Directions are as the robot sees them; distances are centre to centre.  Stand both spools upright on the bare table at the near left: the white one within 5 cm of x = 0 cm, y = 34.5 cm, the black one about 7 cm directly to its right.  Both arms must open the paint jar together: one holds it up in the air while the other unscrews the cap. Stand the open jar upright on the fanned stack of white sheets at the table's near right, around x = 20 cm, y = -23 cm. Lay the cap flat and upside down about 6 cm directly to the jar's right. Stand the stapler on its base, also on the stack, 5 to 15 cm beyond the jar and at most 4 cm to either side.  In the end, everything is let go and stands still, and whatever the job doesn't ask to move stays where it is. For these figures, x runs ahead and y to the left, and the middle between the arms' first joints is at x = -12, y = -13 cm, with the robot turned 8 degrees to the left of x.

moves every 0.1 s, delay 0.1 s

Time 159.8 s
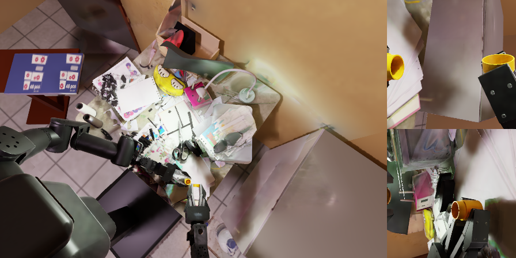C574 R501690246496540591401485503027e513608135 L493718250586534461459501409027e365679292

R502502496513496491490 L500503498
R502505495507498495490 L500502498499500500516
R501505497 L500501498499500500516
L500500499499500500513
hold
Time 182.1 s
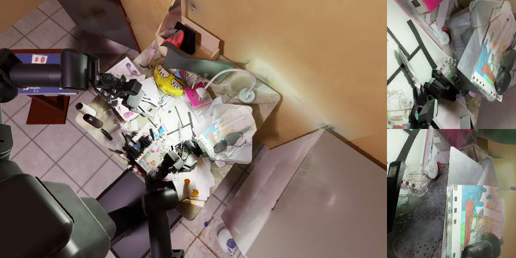C574 R496709286566546559567500425107e471682168 L458682321566571476466500406041e340631324

R500499502
R501499501
R501499501
R501499501
R501499501
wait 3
R503508504
R505516507
R506518508
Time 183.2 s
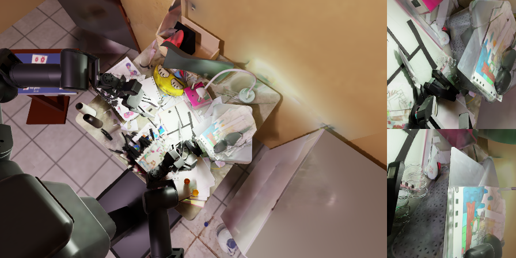C574 R497712287567546559566500425107e471682170 L458682321566571476466500406041e340631324

R506515507
R505510505
R504507505
R505505505
R505504505
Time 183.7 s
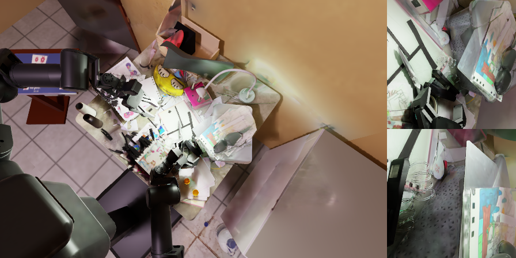C574 R499718290567546559566500425107e471682173 L458682321566571476466500406041e340631324

R504502503
R504502503e508498502
R504502503e509498503
R505502503
R504503503
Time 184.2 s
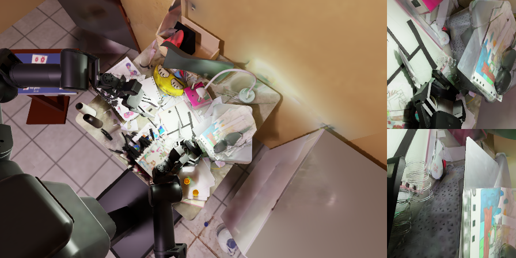C574 R501719292567546559566500425107e472682175 L458682321566571476466500406041e340631324

R503502502500499500460
R501501501501499500460
R501500500500500500460
R500501499500500500460
R500501499500500500460
